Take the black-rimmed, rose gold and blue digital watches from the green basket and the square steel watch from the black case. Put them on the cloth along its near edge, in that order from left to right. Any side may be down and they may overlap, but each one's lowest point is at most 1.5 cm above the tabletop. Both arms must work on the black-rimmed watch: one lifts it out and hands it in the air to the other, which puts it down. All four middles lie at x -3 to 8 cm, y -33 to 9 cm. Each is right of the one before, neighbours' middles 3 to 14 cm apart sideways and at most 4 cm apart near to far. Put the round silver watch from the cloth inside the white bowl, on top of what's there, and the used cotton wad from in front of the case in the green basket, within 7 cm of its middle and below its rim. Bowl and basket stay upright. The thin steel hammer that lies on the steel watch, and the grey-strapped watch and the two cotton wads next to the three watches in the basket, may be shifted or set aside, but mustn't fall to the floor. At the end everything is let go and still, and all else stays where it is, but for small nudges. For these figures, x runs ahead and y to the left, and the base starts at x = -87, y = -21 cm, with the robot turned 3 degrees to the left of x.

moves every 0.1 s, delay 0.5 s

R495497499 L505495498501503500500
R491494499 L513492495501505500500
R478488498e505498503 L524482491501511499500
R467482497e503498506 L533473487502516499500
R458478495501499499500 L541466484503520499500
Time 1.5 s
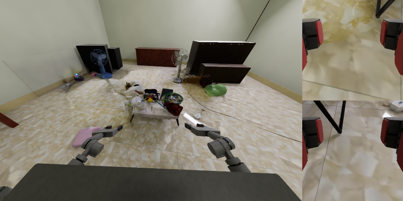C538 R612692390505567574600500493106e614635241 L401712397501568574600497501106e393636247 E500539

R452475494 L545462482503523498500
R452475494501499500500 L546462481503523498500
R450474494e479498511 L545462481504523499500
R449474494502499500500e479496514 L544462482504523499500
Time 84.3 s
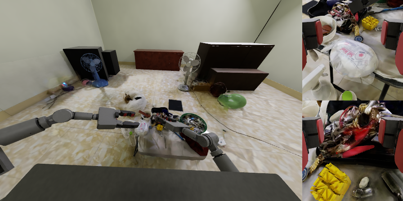C538 R532675397461549577590538522106e611633252 L466648372580550534537504407106e336585279 E500539

R522499503508479494500e523483517
R519498502508478494500
R519498503508478494500
R519497503509478494500
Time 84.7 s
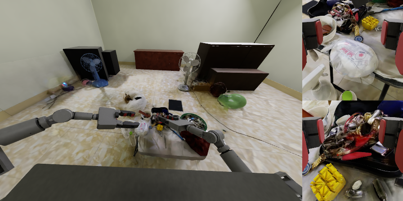C538 R536671397450547573587530540106e622629256 L466648372580550534537504407106e336585279 E500539

R516497501508479494500
R509498501506484496500
R504500503504489498500
R498505502502495499500
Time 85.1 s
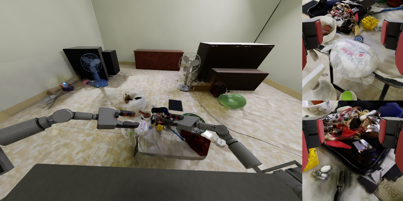C538 R545673397434547559572514568106e634622265 L466648372580550534537504407106e336585279 E500539

R493508502
R495505502
R498501500
hold
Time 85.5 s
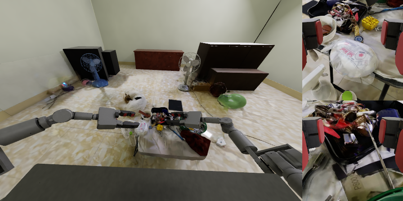C538 R553674398425547546552501585106e631614280 L466648372580550534537504407106e336585279 E500539

hold
hold
hold
R498502502500499501460
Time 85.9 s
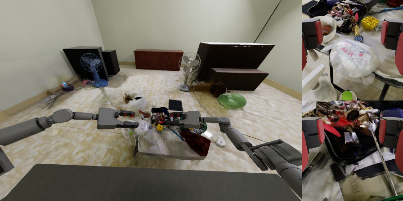C538 R551676399424547544550500587106e627612284 L466648372580550534537504407106e336585279 E500539

R495506502501499502460
R493507502501499503500
R494507501501498503496
R494506502502498503488
R492506503502498503514
R489507503
R490509505 L500502501
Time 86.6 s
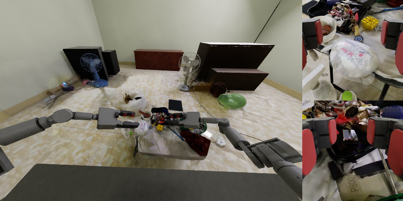C538 R550678399423546544549500587066e624610287 L466648372580550534537504407106e336585279 E500539

R491509504500499501514
R491507504 L500497499
R494506503500500500506 L500497499
R496504502e500493500 L500495500
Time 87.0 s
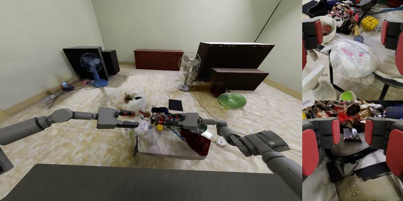C538 R548680400420542543547500588049e615605295 L466647372580550534537504407106e336585279 E500539

R498502501500500500460e501487501 L500493501
R499504498500499499460 L500492500
R499503499500499500496 L500495499
R499501501500500500486 L500498500
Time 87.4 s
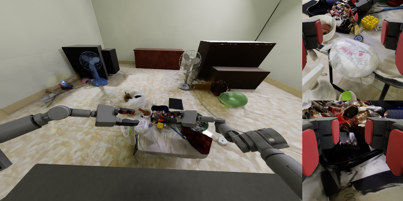C538 R544676402418540541545500589053e614602299 L466642370579550535539504408106e337583276 E500539

R499502500
R499503500
R498502501
R499501501
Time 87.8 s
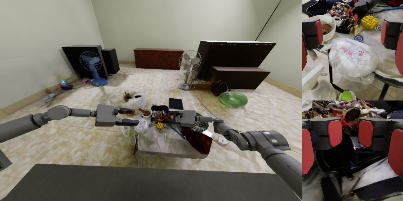C538 R541676403418540541545499589009e614600300 L466641370579550535539504408106e337582276 E500539

R500501500e505500501
R500502500e505500501
R501498500
R501493500
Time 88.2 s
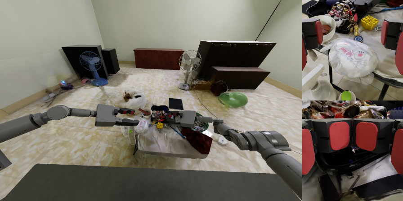C538 R542677403419541542546500589001e614600300 L466641370579550535539504408106e337582276 E500539

R502487499
R502482498
R502478499e509507486
R503479499e513530475 Le500502498
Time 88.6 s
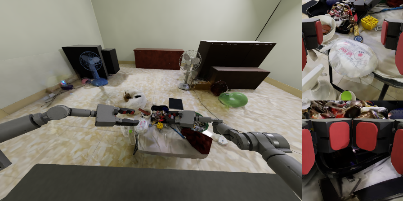C538 R541677403419540542546500589001e614599300 L466641370579550535539504408106e337582276 E500539

R500492495 L500504500e500507498
R500499497 L500505500
L500504500
hold
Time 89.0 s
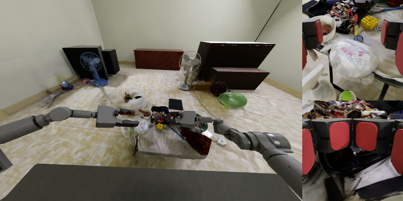C538 R544674402419541542546500589001e617598297 L468642369579550535538504407106e338582276 E500539

hold
hold
hold
hold
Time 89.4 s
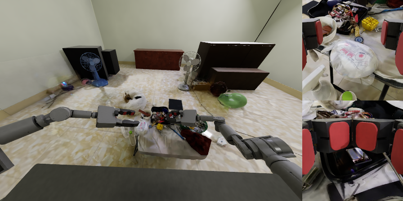C539 R542673402419541543547500588001e617608291 L466645371580550534537504407106e335585279 E500539

R499499496497500500540
R498498493494501500540
R497495488490502500540
R497495483487503500540
R497495481486503500540
R497496481486503500532
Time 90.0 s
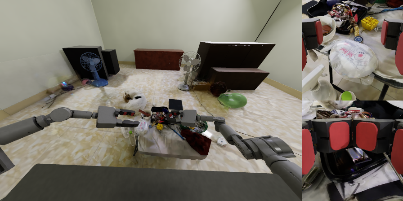C539 R542673401420541543547501588002e617608291 L466645371580550534537504407106e335586279 E500539

R498496486489502500538
R499497490492502500509
R499504495496501500500
R500510499e492502500
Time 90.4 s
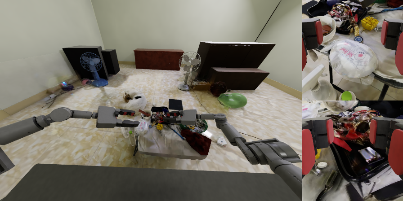C539 R541671396420546539550515585077e621611287 L466646371580550534537504407106e335586279 E500539

R499511500
R499512499
R500510499
R500509500
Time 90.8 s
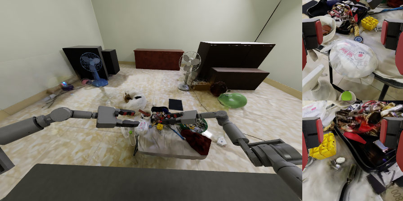C539 R540670391421552534552528581106e623612286 L466646371580550534537504407106e335586279 E500539

R500505500
hold
R499501499500501500500
R499501499500503500500
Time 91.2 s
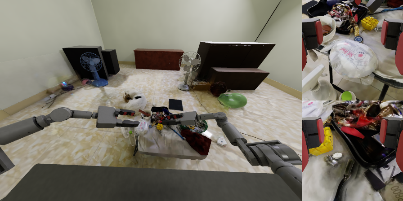C539 R540675391421552534552527581106e621612286 L466646371580550534537504407106e335586279 E500539

R498501498499505500500
R497500498500507500500
R496501498500511500500
R495501497500514500500
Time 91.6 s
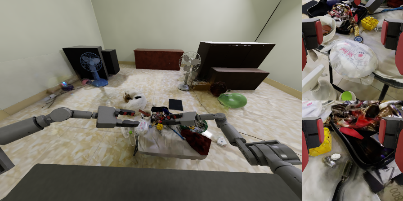C539 R540675391421551534552527581106e621612286 L466646371580550534537504407106e335586279 E500539

R493499497500516500500e498527456
R492498497500517500500e493524456
R495501497500517500500
R494498496501515501500
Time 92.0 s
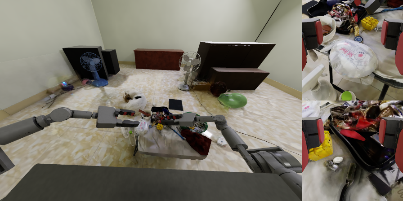C539 R538675391424551541559527576106e622618278 L466646371580550534537504407106e335586279 E500539

R495498497500512501500
R495497497500509501500
R497496497500506501500
R497496497500504501500
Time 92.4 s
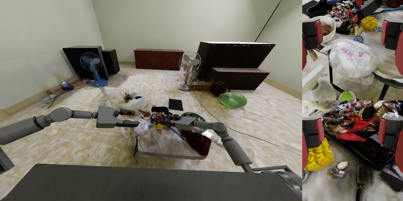C539 R536675391435551557575527561106e621628262 L466646371580550534537504407106e335586279 E500539

R497495498500503502500
R498495498
R499489498
R499482499
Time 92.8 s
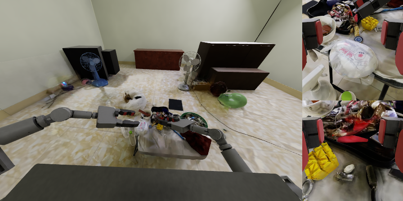C539 R534675391444551566583526550106e618632254 L466646371580550534537504407106e335586279 E500539

R502479501502496500500
R507477504505492499500
R513485507508486498500e515491513
R518493510511481498500e513488521
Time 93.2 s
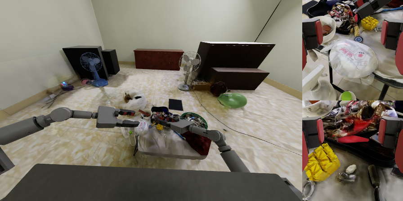C539 R534675391446551567584527547106e617633253 L466646371580550534537504407106e335586279 E500539

R521496511512479498500
R521494512512479498500
R518493511511481498500
R515493510510483498500
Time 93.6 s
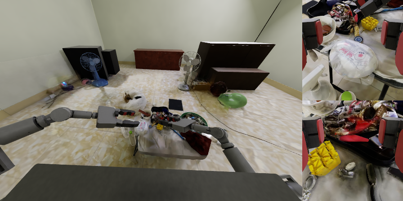C539 R536673390441551562580524556106e620630257 L466646371580550534537504407106e335586279 E500539

R509494507507489498500
R505493506504494499500
R502496504502497500500
R500497502
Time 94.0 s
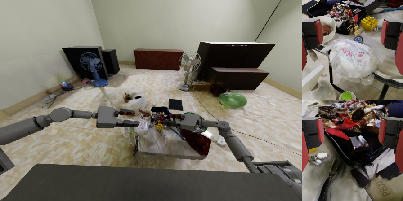C539 R546675395427546550560509580106e624622271 L466646371580550534537504407106e335586279 E500539

R500498501
R500498501
R500498501
hold
